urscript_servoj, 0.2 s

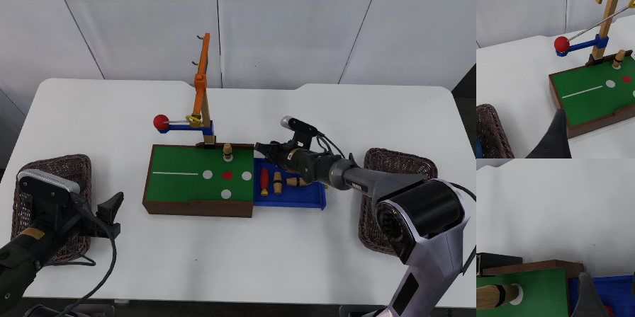R joints 23 110 -56 12 -1 25, 421 -119 111, 58 30 -76, -11 -89 -44, 37. L joints -16 34 -30 -6 32 6, 219 231 320, 80 -28 -53, -33 -95 0, 69. Camera -20 -15 884, 48 -1 -88, -1 -100 1
servoj([0.4077, 1.9138, -0.9766, 0.2105, -0.0201, 0.4434]) # right
rq_move(160) # right
servoj([-0.2807, 0.5954, -0.5285, -0.0991, 0.5571, 0.1118]) # left
rq_move(76) # left

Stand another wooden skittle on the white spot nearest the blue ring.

servoj([0.3321, 1.8984, -1.0546, 0.3085, 0.1982, 0.5933]) # right
rq_move(169) # right
rq_move(74) # left
